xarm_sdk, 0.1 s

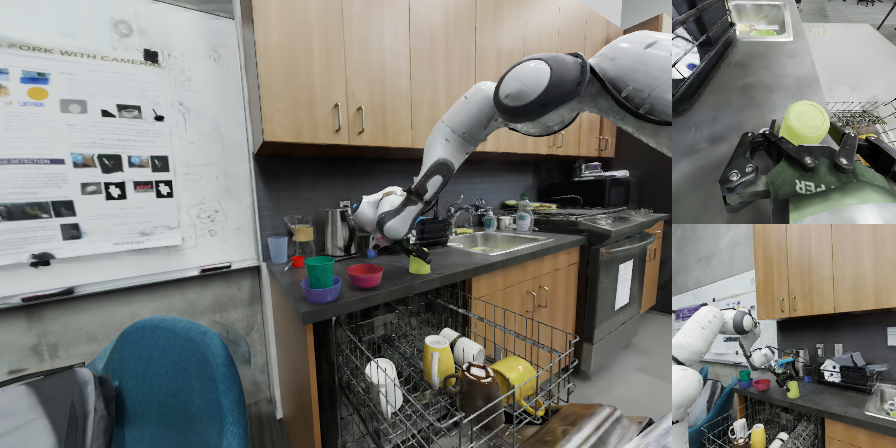R 658 -4 42, 0 -76 -65, -100 0 0, 88. Camera -17 604 292, 92 -37 -11, -38 -92 -6
arm.set_servo_cartesian([657.9, -3.9, 42.0, -179.8, -49.7, -90.2])
arm.set_gripper_position(848)

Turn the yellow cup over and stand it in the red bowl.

arm.set_servo_cartesian([657.6, -3.9, 41.6, -180.0, -49.8, -89.9])
arm.set_gripper_position(808)
